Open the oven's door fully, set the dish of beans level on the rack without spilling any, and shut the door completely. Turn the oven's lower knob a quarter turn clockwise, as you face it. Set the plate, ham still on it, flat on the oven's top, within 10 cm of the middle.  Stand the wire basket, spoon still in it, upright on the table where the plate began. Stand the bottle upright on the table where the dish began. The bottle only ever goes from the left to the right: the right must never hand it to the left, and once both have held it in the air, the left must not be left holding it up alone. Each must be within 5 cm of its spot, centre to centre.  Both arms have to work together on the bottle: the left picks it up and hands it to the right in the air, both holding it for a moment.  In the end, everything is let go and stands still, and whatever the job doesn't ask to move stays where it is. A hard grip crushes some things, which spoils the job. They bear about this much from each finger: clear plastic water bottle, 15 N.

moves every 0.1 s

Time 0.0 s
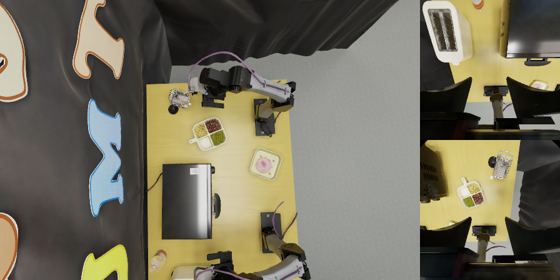C584 R501769324452588500496498600087 L507769147453588498501502600087

R500505497500499501500 L500501503499503500500
R501509495499498503500 L500503506498506499500
R503519488499496506489 L500506515496513498494
R507523482498494510489 L500509523494520498494
R510529475497492512485 L501512532491530497489
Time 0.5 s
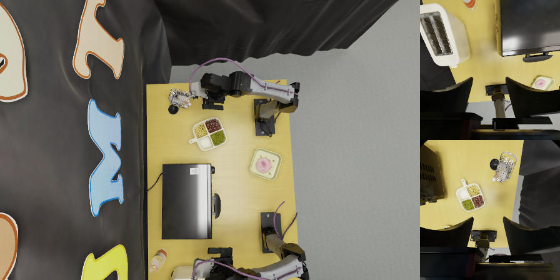C584 R500778322447585498493498600075 L507772153457590502514504599081

R510533473496491512491 L501513537489536498492
R510538470495490512485 L501512541488540499488
R510541469494490512489 L501512541488542499492
R511544467494489512483 L500513540487543499489
R511545467493489512488 L499514540487543499492
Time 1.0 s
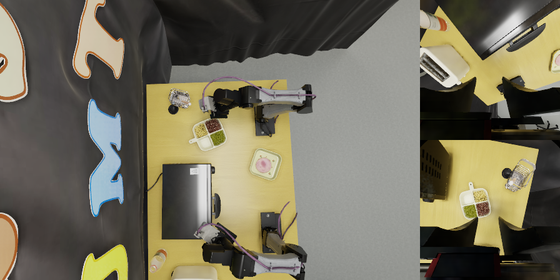C584 R502796311432572488479497598050 L508778171465593511563514576063

R511548466493489513482 L498517541487544498488
R511550465493489513488 L496519541486544496492
R511551466494489512482 L496520541487543496489
R511552469494490510488 L496519541487542497492
R509550478495493506492 L497515534489537498491
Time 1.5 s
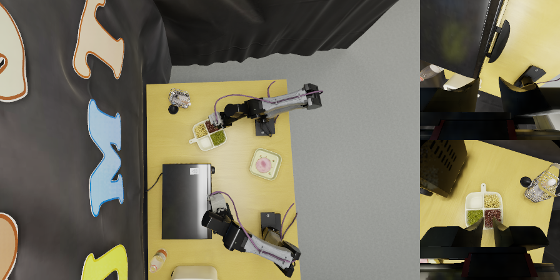C584 R504818298421555472465497594023 L507785189478597513594518528046

R508548485496496503500 L497512529491533498495
R506536492497498501500 L497513523492524499500
R505527495 L497515521494517500500
R503515497 L497515517495510501500
R502506497 L497518512496506500500
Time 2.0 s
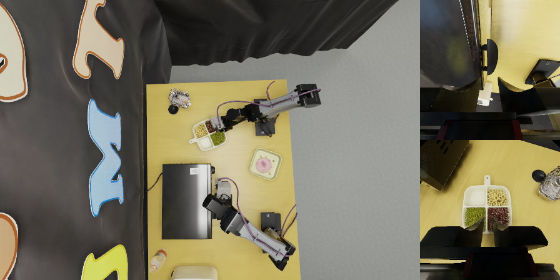C584 R505830296421553469463497593022 L507791198483598509599517502043

R501501497 L498514507496503500500
R500499497 L499509504498502500500
R501499497 L499504503
R501499497 L499503502
R501499497 L499503503
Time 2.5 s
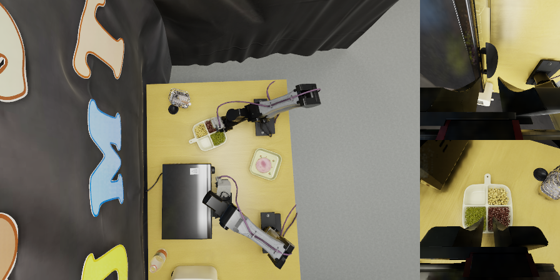C584 R505831296421553469463498593022 L507793199483598507599517500043

R500498498 L499503503
R500498498 L500502502
L500502501
hold
hold
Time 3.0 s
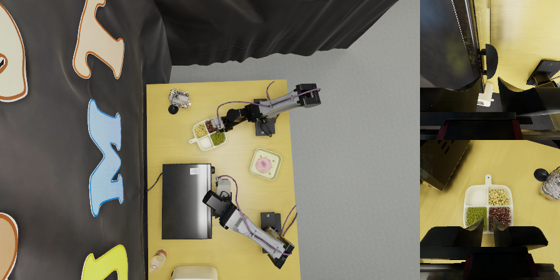C584 R505830295421553469463499593022 L507794200483598507599517500043

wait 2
R500506500 L501506503
R501512499 L502511506
R503519499 L504517506
R504522499501500497500 L505520506
R503521501501500497500 L505521502
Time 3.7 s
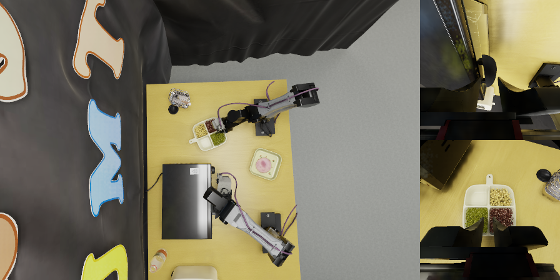C584 R505834294420550467461499592022 L507801203483598507599517497043

R502520502501501497500 L504519500
R502517503 L503515498500497500500
R502515503 L503511498501497501500
R502510503 L508505498501497504500
R502507503 L513501498501497506500
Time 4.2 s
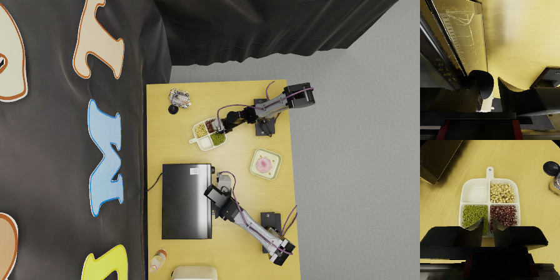C584 R506839294421552467461499592022 L508810203483598505598518497043

R501504502 L524498498502497512500
R500503502 L536502498502497515500
R500503502 L543507498502497516500
R500503502 L541511498503497517500
R500502502 L536516497503495517500
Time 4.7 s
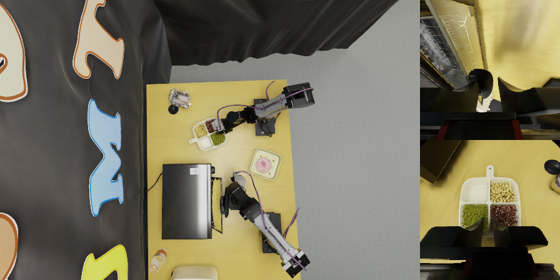C584 R506840294421552467461499592022 L520814203459591507591541494043

R500501502 L534519496503495517500
L530523495503494517500
L526525495503494518500
R500501501501500500478 L519520495503493515500
R500501501501500500478 L513515494503493511500
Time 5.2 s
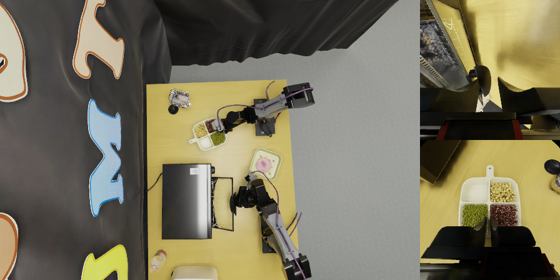C584 R506840295421552468462499592006 L531825203440580508579560492043

R500501501501500500491 L511501495504493507500
L513493496504494503500
L521483497504495501500
L527475500505496500500
R501495500 L519470507509495500500
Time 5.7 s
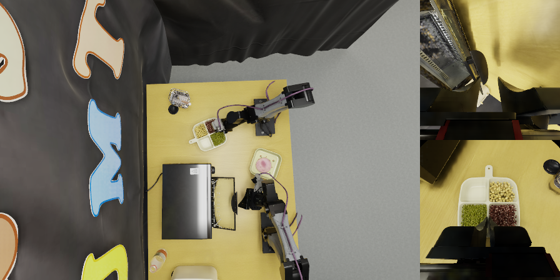C584 R506840295421553468462499592004 L539823200438578503578562488043

R501490500 L507468511512493500500
R504480500 L489465509511493498482
R505471499 L478463507508495495482
R502466498499500505496 L469465505506497494466
R496462496498500507496 L467470504504501493475
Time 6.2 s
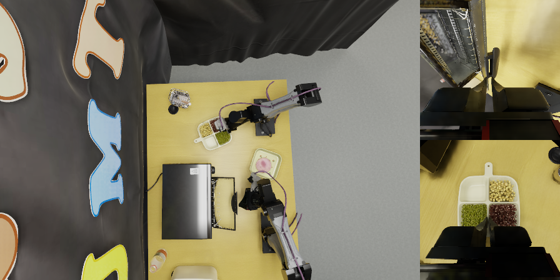C584 R513839296426560469461499592004 L533813202441581504581559499005

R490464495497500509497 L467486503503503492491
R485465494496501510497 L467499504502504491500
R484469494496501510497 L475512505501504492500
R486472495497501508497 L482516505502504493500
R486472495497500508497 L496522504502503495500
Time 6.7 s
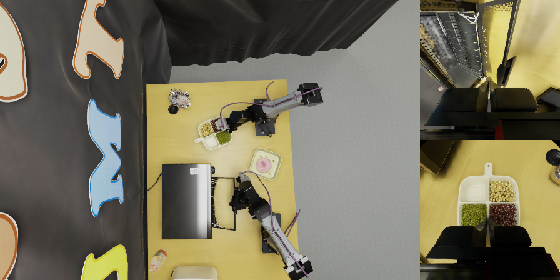C584 R513837296425559469461499592004 L522815203448585506585553499000

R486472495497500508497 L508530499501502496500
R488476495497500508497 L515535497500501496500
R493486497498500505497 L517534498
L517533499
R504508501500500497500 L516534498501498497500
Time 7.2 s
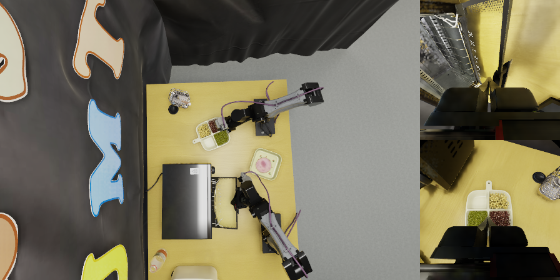C584 R508827294419550468462498592000 L525828203448585508585552496000

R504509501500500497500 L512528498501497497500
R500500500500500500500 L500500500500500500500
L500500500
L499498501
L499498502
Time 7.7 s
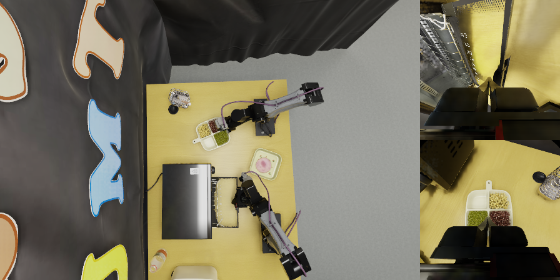C584 R508828294419550468462498592000 L527832202448585507585552495000

hold
hold
R502507500500500499522 L502502501502499499500
R504513501501499497522 L504505501502498498500
R506523502501499496516 L506507500503497497500
R509533503502499494500 L507510499503496497500
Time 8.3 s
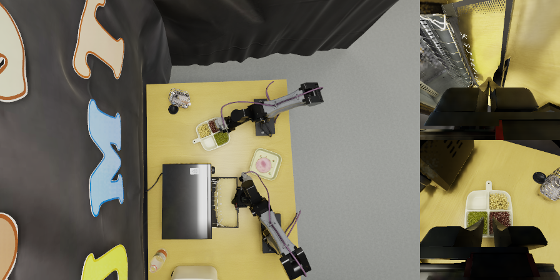C584 R508829294419550468462498592022 L527833203448585508585552496000

R510535503502499494500 L507509499502496497500
R509532502502499495500 L506507499501497497500
R508525502501499496500 L506505499501497497500
R508523502501499496500 L505505499501498497500
R508518502501499497500 L505505499501498497500
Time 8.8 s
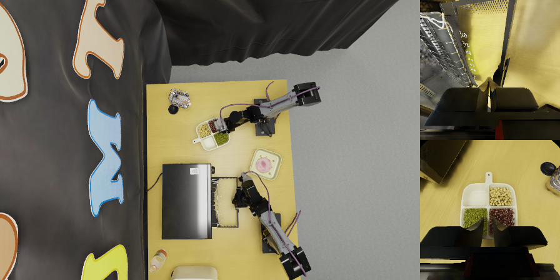C584 R509837294421552468462499592022 L527833203448585508585552498000

R508515502501499497500 L505505499501498497500
R507512502501499497500 L505504499
R506509501 L504504499
R506509501 L503503499
R506508501 L503503499
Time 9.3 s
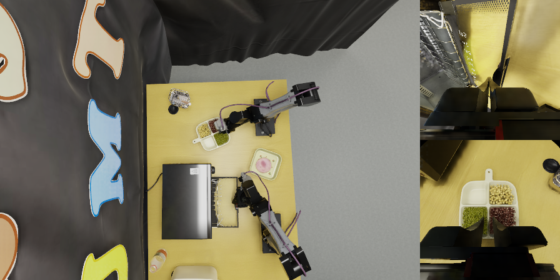C584 R509838295422553468462499592022 L527834203449586508586551499000

R505508501 L503503499
R503505501 L503503499
R502503501 L503503499
L503503499
R500500500500500500478 L503503499
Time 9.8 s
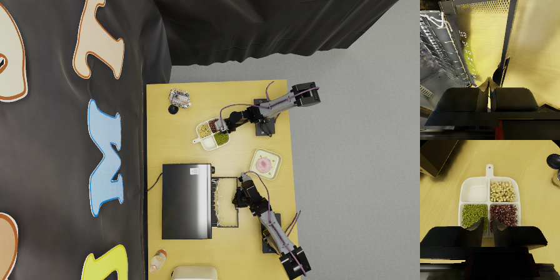C584 R510840295423554468461499592015 L527834203449586508586551500000

R500500500500500500478 L503503499
R500500501500500500492 L503503499
L503503499
L503503499
L503503499
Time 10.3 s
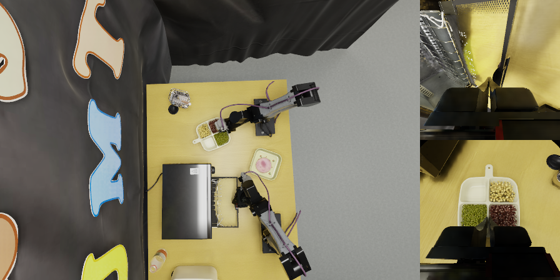C584 R510840295423554467461499592004 L527834203449586508586551500000

L503503499
L503503499
L503503499
L503503499
R500496500 L503503499
R500491500 L503503499
R500482500 L503503499
R497472499 L503503499
R493467498499500504496 L503503499
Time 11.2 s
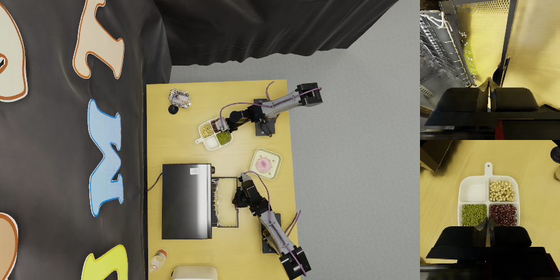C584 R514839296427560468460500592004 L527834203449586508586551500000

R489463497499500506497 L503503499
R485465497498500508497 L503503499
R483467496498501509497 L503503499
R484470496498500509497 L503503499
R485472496498500509497 L503503499
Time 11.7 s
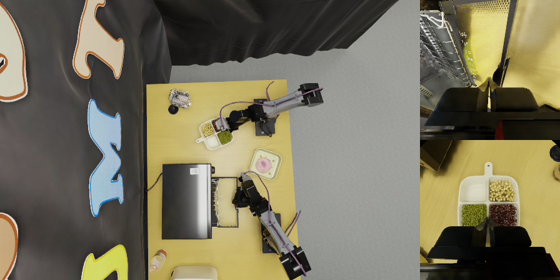C584 R515838296428562469461500592004 L527834203449586508586551500000

R485472495498500509497 L503503499
R484472495498500509497 L503503499
R487477496498500508497 L503503499
R492486499499501505497 L503503499
R497494500 L503503499
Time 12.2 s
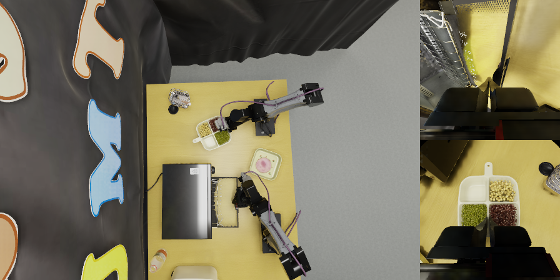C584 R511831295423556468461499592004 L527834203449586508586551500000

R498498500 L503503499
L503503499
L503503499
L503503499
L503503499
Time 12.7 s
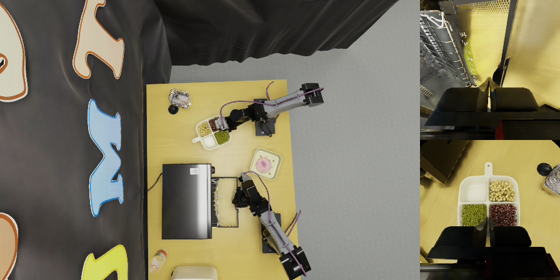C584 R511831295423555468461499592004 L527834203449586508586551500000

L503503499
L503503499
L503503499
L503503499
R506496498 L503496498
R512493497 L503489496
R524485495499502499497 L499471492502499499514
R532477494499504499497 L492453492505497502506
R532473493498506501497 L477435494511493507512
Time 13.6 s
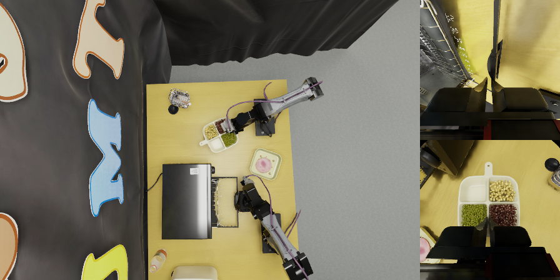C584 R521826291427558465457500590004 L532829196457590503590544500008

R527473495498508502497 L463423493515489512507
R522478498498511501497 L456416486516486514521
R519484500499512501497 L454413480514486514515
R515486498499513502497 L454411477514486514522
R512486496498514502497 L455411475513486514514
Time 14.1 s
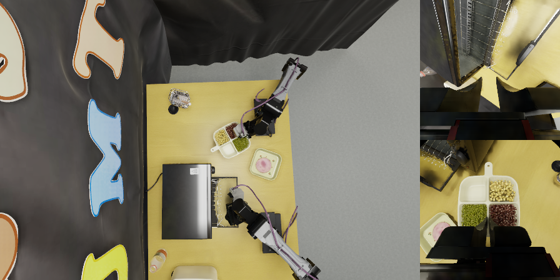C584 R535818284429559462453501588004 L518802189448585508583547530038

R511488491499514502497 L455418472513485514522
R511489486498514503497 L454425470513484514515
R513489473497513504497 L452443465513482513508
R514488464496512505497 L451455461514480513500
R511490452495513506497 L446468455516476514500
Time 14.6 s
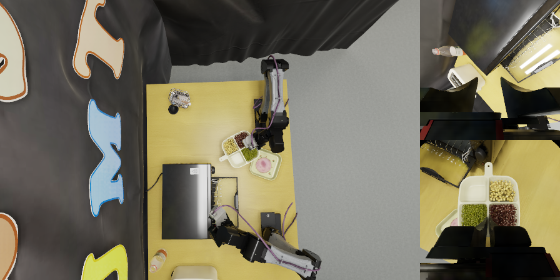C584 R545815270430562465455499589004 L500783176437577509564545562056

R508491445495512506497 L441475452519473515500
R501493436496512506497 L438479447521470515500
R497495432497512506497 L437480445523468515500
R491496430499512506497 L438480445523467516500
R487498432500513506497 L440480445523466516500
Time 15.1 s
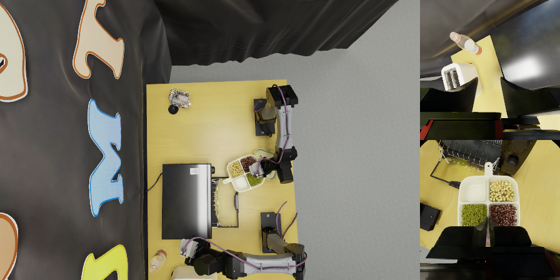C584 R551814238427561470464502593004 L475783155425566501525527593056

R481498436501514506497 L446487449521469514500
R475498441501516507497 L450493452519470514500
R469499450502517507497 L459501458515474512500
R466499454502517507497 L466505462512477511500
R456499464501517507497 L476502468507482509500
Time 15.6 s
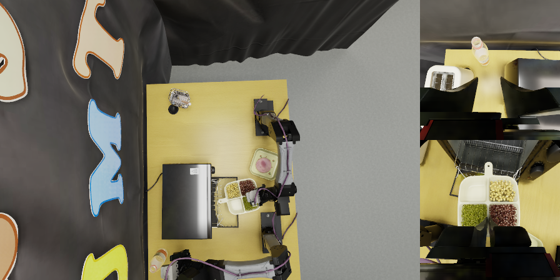C584 R545814210423562483481502598004 L457790142419558492492502600056

R447499471501516507497 L485501473503486506500
R436499484503515507497 L494499479500490503500
R430500493504514507497 L497494480497492503500
R431502502506510507497 L498490480495493503500
R434504508508506506497 L498490480494494503500
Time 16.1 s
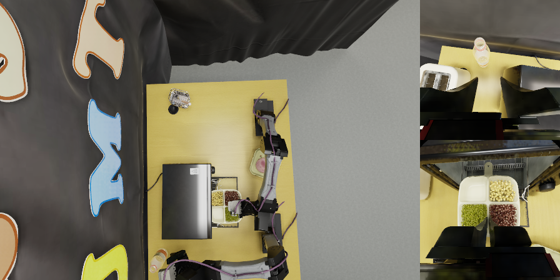C584 R523814199421560494499508600004 L455792141419558491486496599056

R438504511510502506497 L498489480494494503500
R441505512510500505497 L498489480494495503500
R452511514511499503497 L498490483494496503500
R462516515512499502497 L498491489495497502500
R476523514512499501497 L499493494496499501500
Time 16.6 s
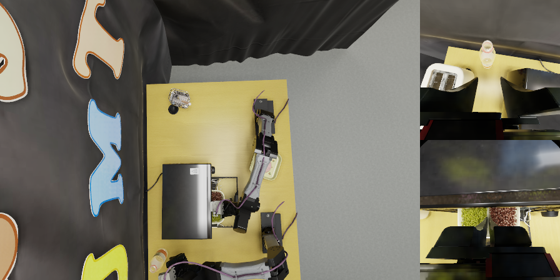C584 R503814198418558495500509600004 L455791137419557485481498598056

R486527513511499501497 L499494497
R492527514510500501497 L498494499
R494529518511501500497 L498494500
R495526519511501500497 L498494501
R494523519511502500497 L499496501
